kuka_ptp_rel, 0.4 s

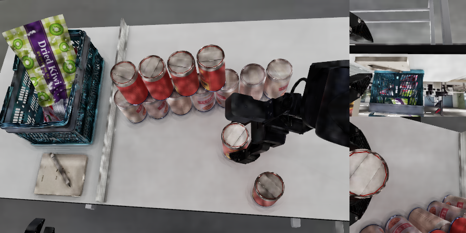R joints 85 -133 -31 -86 -54 -11 24, 394 -222 85, 3 52 -85, 100 -5 0, 64. L joints 43 35 -29 -94 126 -24 -44, 183 289 32, 95 -4 -31, 31 -2 95, 54. Camera 145 -206 866, 38 16 -91, 3 -99 -16

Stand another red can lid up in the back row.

R: PTP_REL {A1 2.00, A2 -0.86, A3 -0.53, A4 2.05, A5 -0.08, A6 -0.93, A7 -0.17}
R: GRIP(48.2)
L: GRIP(54.8)
